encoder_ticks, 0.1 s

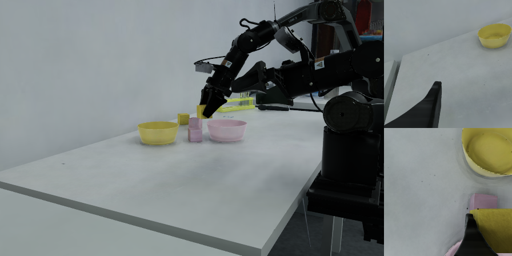R joints 42 122 -91 8 30 -15, 390 74 85, 34 41 -84, 76 -65 -2, 33. L joints -5 0 -1 4 22 13, 180 290 172, 96 -4 -28, -13 -94 -30, 100. Camera -63 967 245, 47 -86 -20, -88 -48 0
2523,3435,1014,2137,2388,1879,33,1991,2050,2039,2088,2299,2197,100

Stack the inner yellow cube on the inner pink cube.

2500,3397,1070,1996,2356,2093,0,1991,2050,2039,2088,2299,2197,100
